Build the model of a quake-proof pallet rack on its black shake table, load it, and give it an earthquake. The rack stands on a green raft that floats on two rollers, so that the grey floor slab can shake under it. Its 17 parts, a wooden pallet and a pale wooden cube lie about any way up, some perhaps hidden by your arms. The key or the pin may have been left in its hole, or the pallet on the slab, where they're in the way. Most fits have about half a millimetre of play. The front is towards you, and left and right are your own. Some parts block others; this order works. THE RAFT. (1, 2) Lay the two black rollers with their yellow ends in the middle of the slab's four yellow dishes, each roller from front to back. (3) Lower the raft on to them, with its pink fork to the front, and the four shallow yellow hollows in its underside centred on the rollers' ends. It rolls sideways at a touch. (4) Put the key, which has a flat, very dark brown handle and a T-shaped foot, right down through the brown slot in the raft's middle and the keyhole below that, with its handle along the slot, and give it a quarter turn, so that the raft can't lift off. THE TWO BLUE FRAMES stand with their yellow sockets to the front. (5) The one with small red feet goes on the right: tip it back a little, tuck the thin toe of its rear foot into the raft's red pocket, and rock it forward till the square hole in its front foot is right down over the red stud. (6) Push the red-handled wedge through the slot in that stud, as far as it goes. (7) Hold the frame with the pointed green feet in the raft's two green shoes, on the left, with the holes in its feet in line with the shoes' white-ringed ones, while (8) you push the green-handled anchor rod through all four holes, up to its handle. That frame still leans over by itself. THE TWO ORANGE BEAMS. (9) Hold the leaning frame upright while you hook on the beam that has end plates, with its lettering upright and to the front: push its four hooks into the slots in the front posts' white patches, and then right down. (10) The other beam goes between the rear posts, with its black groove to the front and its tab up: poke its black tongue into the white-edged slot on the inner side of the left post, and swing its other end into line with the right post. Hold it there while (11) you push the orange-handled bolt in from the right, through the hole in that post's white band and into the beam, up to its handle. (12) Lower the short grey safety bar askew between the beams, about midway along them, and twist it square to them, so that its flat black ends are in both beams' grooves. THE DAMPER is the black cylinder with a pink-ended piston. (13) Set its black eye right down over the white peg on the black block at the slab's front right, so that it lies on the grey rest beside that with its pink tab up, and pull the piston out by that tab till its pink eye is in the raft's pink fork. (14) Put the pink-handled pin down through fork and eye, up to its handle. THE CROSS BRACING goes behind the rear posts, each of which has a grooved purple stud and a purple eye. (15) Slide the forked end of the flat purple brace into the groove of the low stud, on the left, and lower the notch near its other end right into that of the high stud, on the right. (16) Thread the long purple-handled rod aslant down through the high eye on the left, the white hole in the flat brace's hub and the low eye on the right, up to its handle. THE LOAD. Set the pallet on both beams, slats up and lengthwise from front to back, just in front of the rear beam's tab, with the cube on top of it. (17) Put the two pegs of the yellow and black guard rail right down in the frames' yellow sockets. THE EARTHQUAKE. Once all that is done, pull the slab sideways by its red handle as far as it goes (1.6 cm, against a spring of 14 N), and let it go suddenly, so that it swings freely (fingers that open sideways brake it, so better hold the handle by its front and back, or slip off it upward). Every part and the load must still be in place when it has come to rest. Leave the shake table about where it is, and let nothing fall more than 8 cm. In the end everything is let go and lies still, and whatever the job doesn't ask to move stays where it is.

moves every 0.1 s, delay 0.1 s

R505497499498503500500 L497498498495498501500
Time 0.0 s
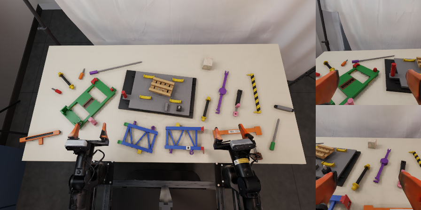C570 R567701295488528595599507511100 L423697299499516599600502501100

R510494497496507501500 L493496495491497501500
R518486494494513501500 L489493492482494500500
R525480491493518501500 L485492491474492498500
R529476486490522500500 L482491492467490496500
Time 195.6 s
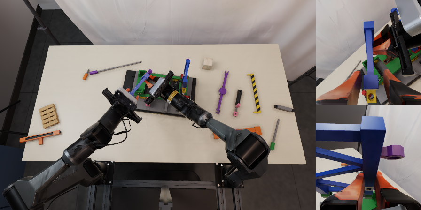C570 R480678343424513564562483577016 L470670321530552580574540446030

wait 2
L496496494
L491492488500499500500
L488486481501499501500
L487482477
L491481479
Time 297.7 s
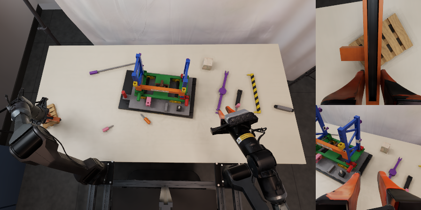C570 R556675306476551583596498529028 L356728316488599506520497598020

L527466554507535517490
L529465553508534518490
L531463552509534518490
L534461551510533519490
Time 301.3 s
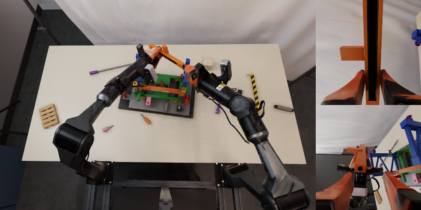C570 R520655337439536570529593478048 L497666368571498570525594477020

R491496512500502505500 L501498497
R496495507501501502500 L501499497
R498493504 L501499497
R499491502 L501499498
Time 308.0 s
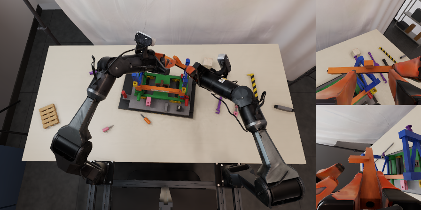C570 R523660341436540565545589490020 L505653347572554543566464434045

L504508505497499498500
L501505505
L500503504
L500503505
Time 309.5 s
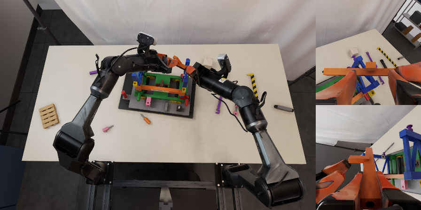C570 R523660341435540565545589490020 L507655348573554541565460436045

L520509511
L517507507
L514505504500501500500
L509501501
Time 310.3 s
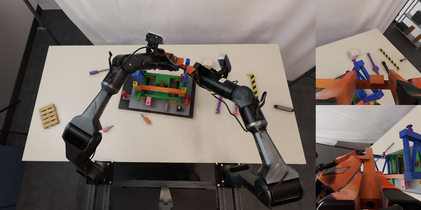C570 R523660341435540565545589490020 L513661353573554542566459437045

L503497497502501501460
L502497497501501500469
L500498499501500500483
L499498500501500500483
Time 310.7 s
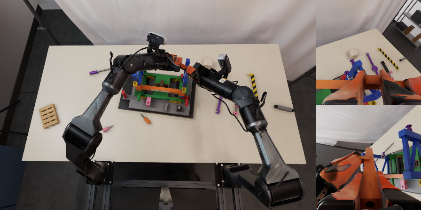C570 R523660341435540565545589490020 L514661353573554541566460436017

L499498500501500500483
L499498500
L499498500
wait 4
R499499501500500500514
R499499501500500500514
R499499500500500500511
hold
hold
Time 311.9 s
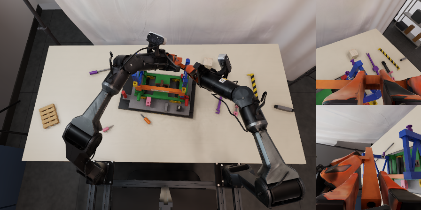C570 R523660341435540565544589490032 L514661353573554542566461436017

hold
hold
hold
hold
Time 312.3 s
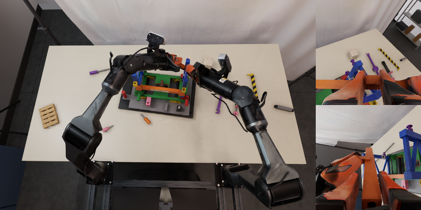C570 R523659341435540565544589490032 L514661353573554542566461436017

hold
R506501495498500500500
R511502489497500501500
R517497480497500501500
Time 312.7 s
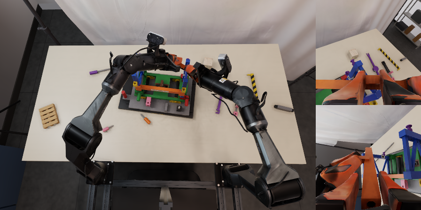C570 R523659341436540565544589489032 L514661353573554542566461436017

R522494475
R521495469497499498513
R520499465498498496513
R510515460498495491507 L496505502499500504490
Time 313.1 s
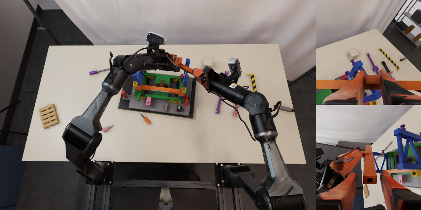C570 R530655333436540565544589489041 L514661353573554542566461436017

R501529458497492488500 L493509504498499508490
R489546463498489484500 L486517510500499518490
R481556469499486482500 L482526515502498525490
R475563478501484481500 L475533519503497531490
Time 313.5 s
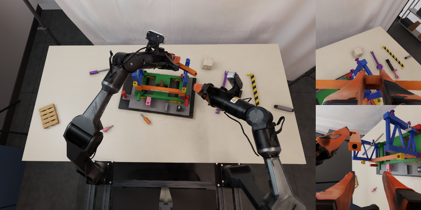C570 R529663320436549559556582492045 L511661354567560543570468436017

R473566485502484481500 L471536520504496532490
R469565489504483481500 L473537518503495528490
R468566491505483481500 L476538517503495523490
R467563492507483481500 L486533511502497514490
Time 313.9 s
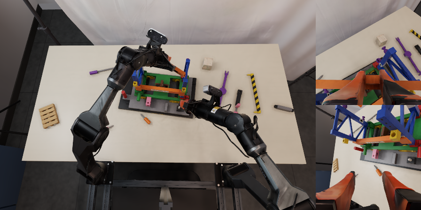C570 R519683314436561547572569507045 L502671361544575549579494439017

R467562493508483482500 L493528506502500507490
R468560493510483482500 L499527504
R468560493512483482500 L501525503501501500490
R469559493514483482500 L501523503
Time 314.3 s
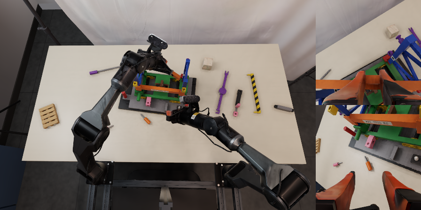C570 R506701311440569540580553528045 L499681362537578550580501440017

R469558493515482481500 L501523503
R469555496517483482500 L500528504501500501490
R467551498519484484500 L500533505500500501490
R470545500519486486500 L500533505
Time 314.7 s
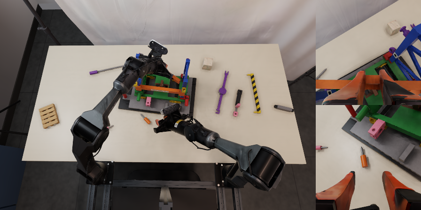C570 R495720308445574540580531552045 L499690363537578550580500440017

R474541501518488487500 L500532505
R480534503515491490500 L500534505
R484529505513493492500 L499535505500499502490
R488519506510495495500 L500528505
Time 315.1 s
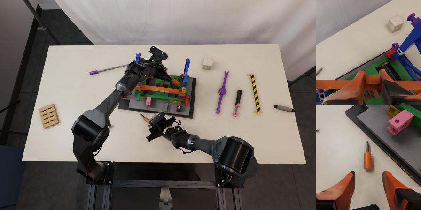C570 R486732307449574544574512566045 L499697363538578550580500440017

R490512506508496497500 L503522505501500501490
R495506504505498498500 L502513504
R498503503503499499500 L501509503
R500503502 L500508502
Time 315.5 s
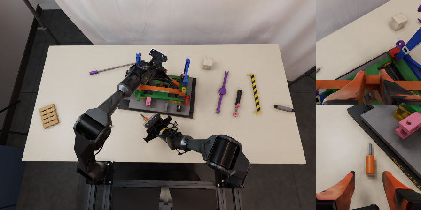C570 R482736308449571548571504570045 L499703365537577552581501441017

R502503502 L500508501
R502503502 L500508501
R502503502 L500508500
R502503501 L500507500
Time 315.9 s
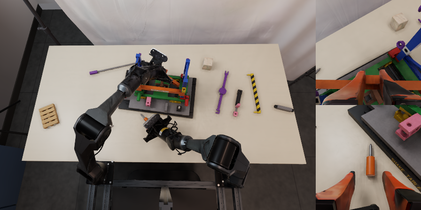C570 R482736309449571549571503570045 L499704365537577552581501441017

R502502501 L500504500
R501501500
hold
hold
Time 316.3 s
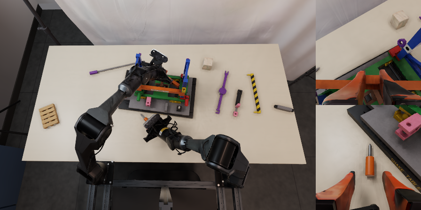C570 R482737309449571549571502570045 L499705365537577551580501441017

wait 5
R498506506500501500500
R496510511499502500500
R492513515
R488512517
R486511513
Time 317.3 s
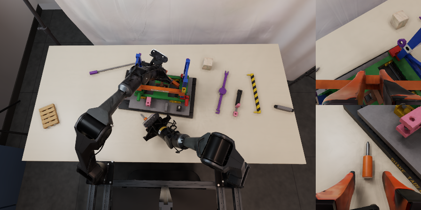C570 R481741311451572549572502570045 L499705365537577551580501441018

R486509509501499501500
R490504506
R494499504
R496497503
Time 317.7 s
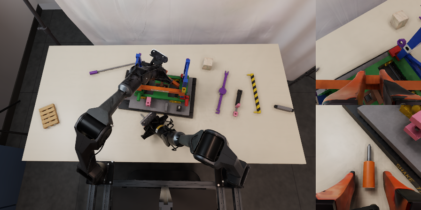C570 R478745313451572549571501570045 L499705365537577551580501440018

R497497503
R497497503500500502460
R497497503500500502460
R498498503500501501471
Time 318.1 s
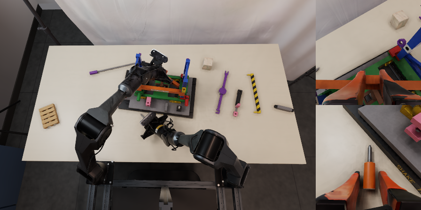C570 R478745314450572549571501571024 L499705365537577551580501440018

R499498502500501501485
R499499501500501500485
R500500501500500500485
hold
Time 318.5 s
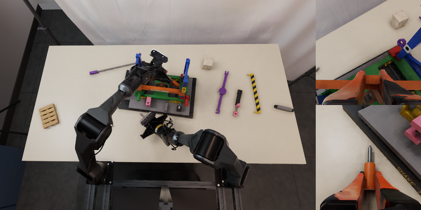C570 R477744314450571549571502570016 L499705365537577551580501440018

hold
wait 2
R500492498
R500483497499500500490
R501474496
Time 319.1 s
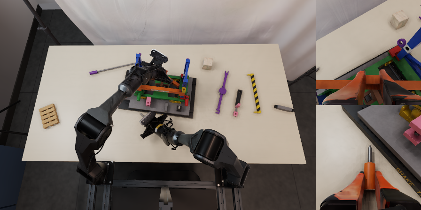C570 R478744314450571549571502570016 L499705365537577551580501440018

R500467496
R514467495498499500490
R527469495498498498490
R548473496499497496490
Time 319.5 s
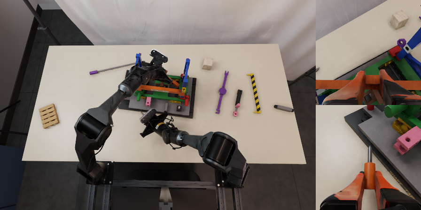C570 R480734314450572549571502570016 L499705365537577551580501440018

R562476497500497495490
R570481497501498494490
R572485498503499493490
R572490499504500492490
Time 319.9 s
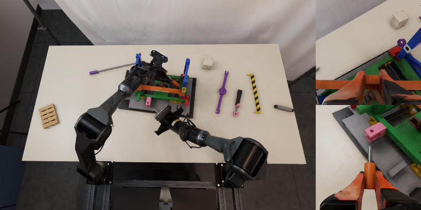C570 R499725315453573550571497571017 L499705365537577551580501440018

R573492501506501491490
R569490507510501491490
R565488512514501491490
R556483521517499491490
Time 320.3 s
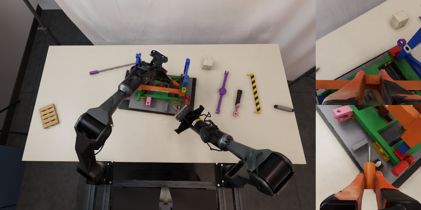C570 R520722317461573556572486569017 L499705365537577551580501440018

R548478529519497492490
R535472540521493492490
R525469546522490492490
R515468551521486492490
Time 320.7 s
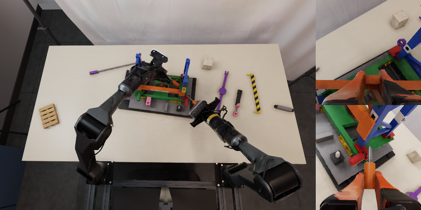C570 R539715329467563570566462565017 L499705365537577551580501440018

R509470553520483492490
R506478551517479491490
R505485548515476490490
R507496542511475491490
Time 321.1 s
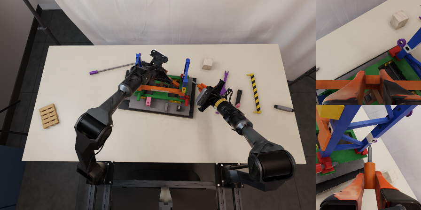C570 R544707345461552576551444565017 L499705365537577551580501440018

R508504536508474491490
R507511526504476492490
R506515519502478492490
R496515512500484494490
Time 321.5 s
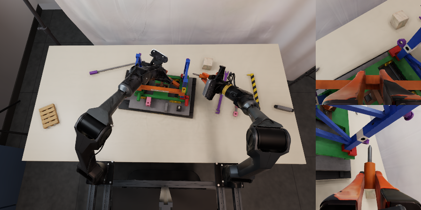C570 R548708359445549567522431569017 L499705365537577551580501440018

R487513508499488495490
R482506505499494498490
R481501503
R487499502
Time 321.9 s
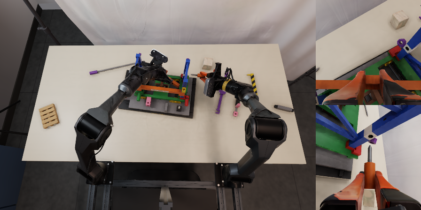C570 R545712362439553559509430571017 L499705365537577551580501440018

R494500502
R499500503499503502490
R500501503
R500501503
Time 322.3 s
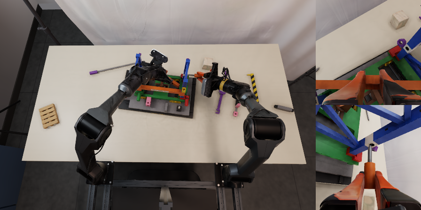C570 R542712362438552558508430571017 L499705365537577551580501440018

hold
hold
hold
hold
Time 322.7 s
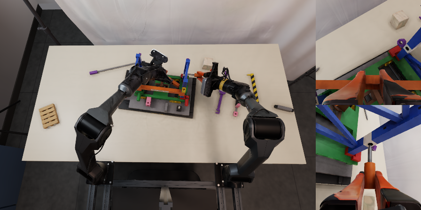C570 R542712363438552559510430571017 L499705365537577551580501440018

hold
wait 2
L500499502501498501490
L500498504501495501490
L501497505501493500490
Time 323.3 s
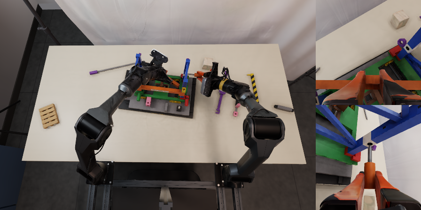C570 R542712363439552559510431571017 L499705365536578552581502441018

L501496506501492498490
L501498505501491498490
L500500504500491499490
L500501503499490500490
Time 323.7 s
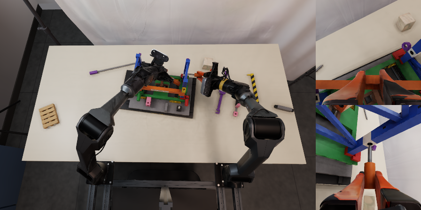C570 R542712363439552559510431571017 L499705366531577555585502448018

L500502502499490500490
L499502502499490500490
L499502502499490500490
L499501503499490500490
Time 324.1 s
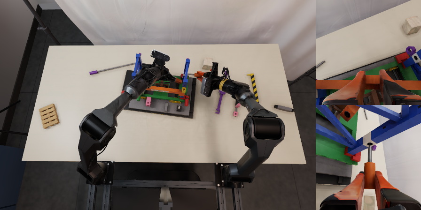C570 R542712363439552559510431571017 L500706367526577558590502456018

L499501503500490500490
L498501503500490500490
L498501503500490500490
L499503502499491500490
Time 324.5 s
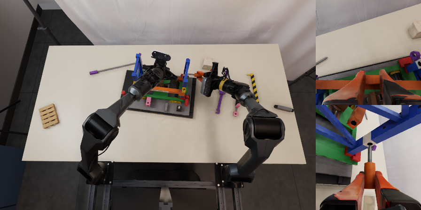C570 R542712363439552559510431571017 L500706367521577561594502465018

L500505501498492499490
L499504500499495500490
L498502500499497500490
L498500501
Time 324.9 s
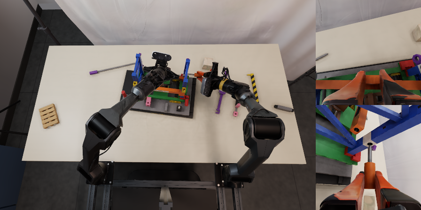C570 R542712363439552559510431571017 L501707368517577561596501473018

L498500500
L498500500
L498500500
L498500501
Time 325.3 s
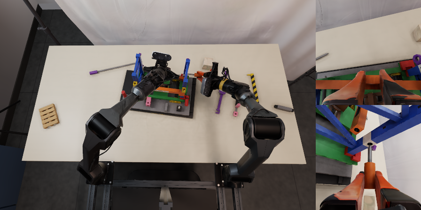C570 R542712363439552559510431571017 L501708368516577561596501474018

hold
hold
hold
L496500501
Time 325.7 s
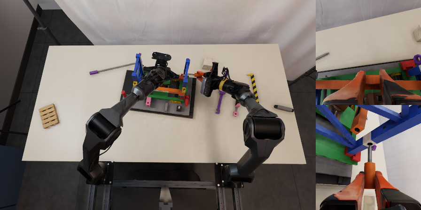C570 R542712363439552559510431571017 L500707368516578561597501474018

L494499502500499500490
L492499502
L492498502501499499490
L491496503
L492497504501498499490
L493499505500497500490
L495499504500496500490
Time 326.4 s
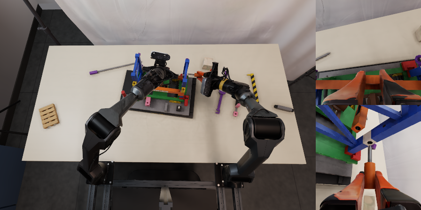C570 R542712363439552559510431571017 L499708368515577561597501475018

L496499504500496500490
L498501503500497500490
L499501502500498500490
hold
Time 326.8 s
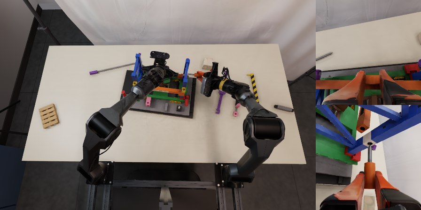C570 R542712363439552559510431571017 L498707370513577562598501479018

hold
hold
L499501500
L499501500
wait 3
L499501501499498501490
L499501502499497501490
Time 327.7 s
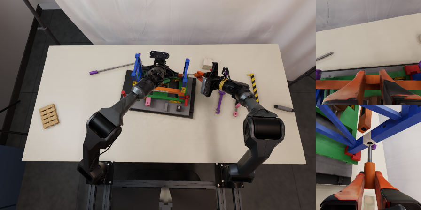C570 R542712363439552559510431571017 L498707370512577562598501480018

L499501503500496500490
L499500503500496500490
L499500503500496500490
L499500504500496500490
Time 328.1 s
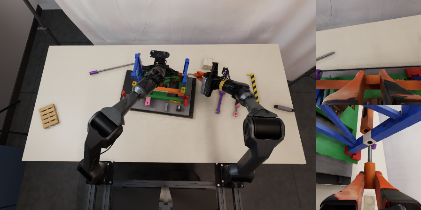C570 R542712363439552559510431571017 L498707371510577563599501483018

L498500504500496500490
L498499504500496499490
L499500502
hold
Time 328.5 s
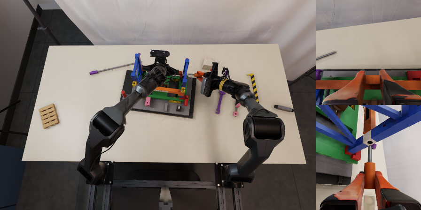C570 R542712363439552559510431571017 L498707372507577563599501487018

hold
hold
R498500500
R496500501
R495500501
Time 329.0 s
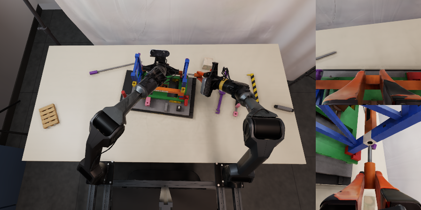C570 R542712363439552559510431571017 L498707372507577563599501488018

R495500502
R497500502
R499499502
hold
